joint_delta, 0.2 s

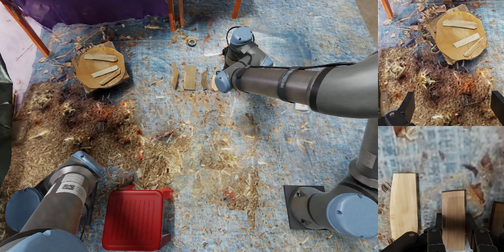R joints -53 -130 -94 -46 90 36, 599 -191 16, -1 -1 -100, -1 -100 1, 29. L joints -44 -54 -111 -85 72 40, 370 542 472, 45 1 -89, 4 -100 1, 87. Camera 73 0 821, 33 1 -95, 2 -100 -1

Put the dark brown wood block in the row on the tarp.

R499500500502502499512 L500500500500500500501
